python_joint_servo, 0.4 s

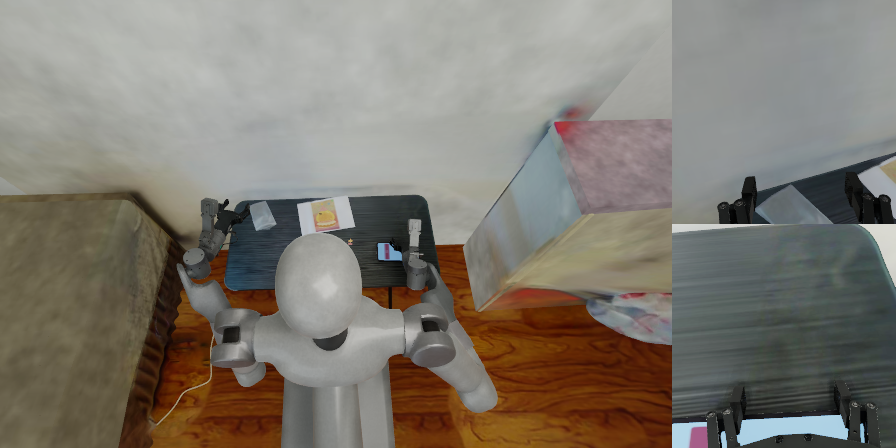R joints -22 33 -6 -122 48 38 -32, 416 -271 15, 77 -3 -64, -3 -100 0, 70. L joints 4 11 -31 -126 -2 49 -47, 461 324 226, 93 -25 -26, -26 -97 3, 70. Camera -146 -24 1228, 47 1 -88, -1 -100 -2
right.servo_j([-0.376, 0.582, -0.108, -2.128, 0.843, 0.667, -0.554])
right.gripper.move(0.070)
left.servo_j([0.064, 0.188, -0.536, -2.196, -0.032, 0.863, -0.827])
left.gripper.move(0.070)

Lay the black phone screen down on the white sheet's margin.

right.servo_j([-0.521, 0.376, -0.162, -2.248, 0.756, 0.587, -0.847])
